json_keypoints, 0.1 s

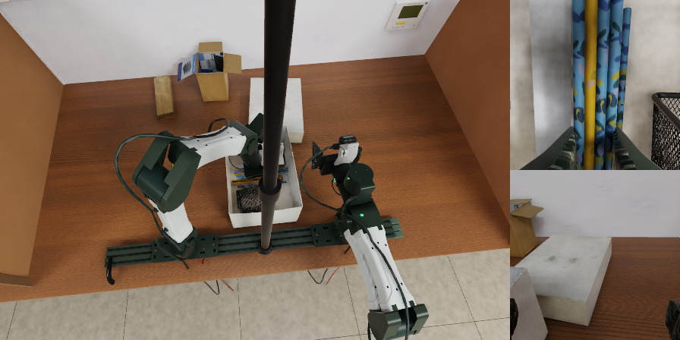R 240 -217 188, 99 12 -8, 12 -99 -5, 93. L 226 -6 69, 4 -24 -97, -100 -3 -3, 25. Camera -190 34 890, 46 -3 -89, -9 -100 -2
{"right": {"points": [120.8, -231.8, 197.7, 233.0, -161.2, 191.1, 246.1, -273.7, 185.0]}, "left": {"points": [221.7, 23.3, 185.7, 203.9, -6.3, 68.6, 249.0, -5.0, 70.1]}}

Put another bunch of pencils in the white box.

{"right": {"points": [120.8, -231.8, 197.8, 233.0, -161.3, 191.2, 246.1, -273.7, 185.1]}, "left": {"points": [216.7, 24.8, 159.3, 198.1, 0.0, 41.8, 236.6, 0.7, 41.9]}}
